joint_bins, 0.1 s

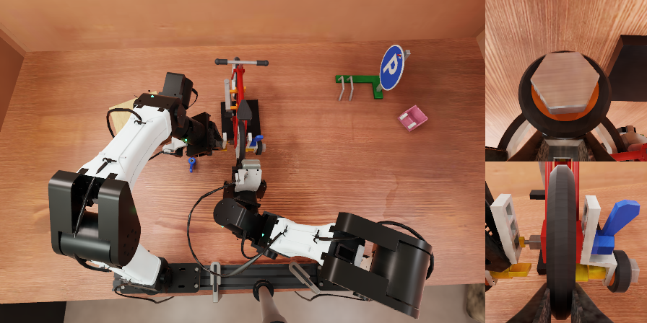R joints 67 104 37 38 58 34, 282 39 112, 96 8 -25, 4 -99 -14, 15. L joints -11 105 74 -51 31 -106, 337 99 107, 3 -52 -85, 100 6 0, 21. Camera 60 23 786, 32 2 -95, -1 -100 -2

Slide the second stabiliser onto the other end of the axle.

128 128 128 128 128 128 21 127 128 128 129 128 127 5
